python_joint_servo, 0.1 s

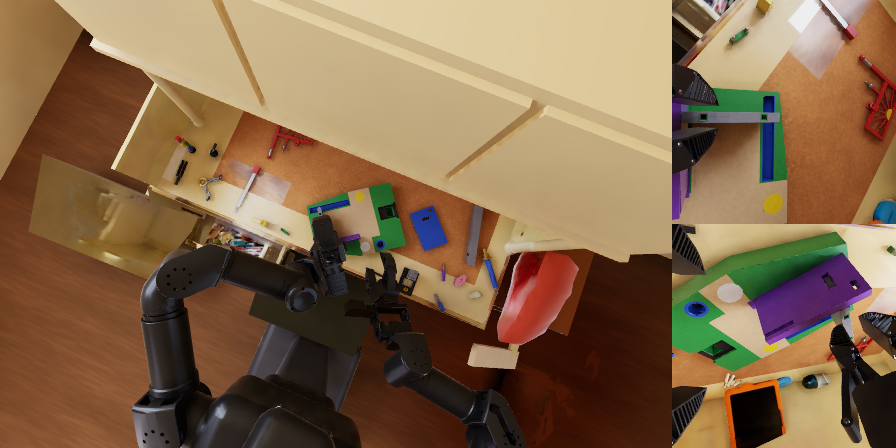R joints -59 -56 81 -140 -10 58 0, 476 -63 110, 74 44 -51, 61 -11 79, 94. L joints -111 26 -119 -119 165 -40 81, 478 105 129, 39 29 -87, 58 -82 -1, 21. Camera 413 46 1126, 11 4 -99, 38 -93 0
right.servo_j([-1.037, -0.981, 1.421, -2.436, -0.168, 1.010, 0.008])
right.gripper.move(0.094)
left.servo_j([-1.936, 0.453, -2.084, -2.080, 2.879, -0.705, 1.417])
left.gripper.move(0.021)

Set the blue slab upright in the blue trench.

right.servo_j([-1.017, -1.006, 1.355, -2.395, -0.242, 0.959, 0.018])
left.servo_j([-1.947, 0.453, -2.074, -2.090, 2.884, -0.709, 1.428])
left.gripper.move(0.022)
